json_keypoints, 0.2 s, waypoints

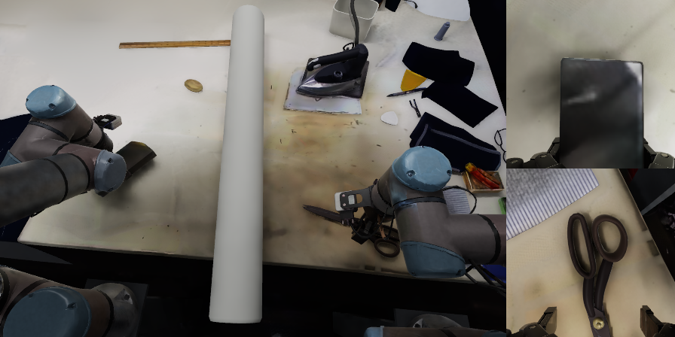R 278 -231 59, 0 0 -100, -88 47 0, 87. L 388 458 39, 0 0 -100, 65 76 0, 77. Camera 73 -1 773, 42 8 -90, 9 -99 -5
{"right": {"points": [278.2, -231.6, 179.2, 325.4, -256.3, 59.1, 230.6, -206.2, 59.4]}, "left": {"points": [387.8, 457.5, 159.0, 419.6, 494.8, 39.1, 355.9, 421.0, 38.9]}}

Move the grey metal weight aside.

{"right": {"points": [278.1, -231.6, 179.2, 325.6, -256.4, 59.1, 230.5, -206.1, 59.3]}, "left": {"points": [372.0, 439.0, 157.9, 393.4, 457.4, 37.8, 349.1, 421.3, 38.0]}}
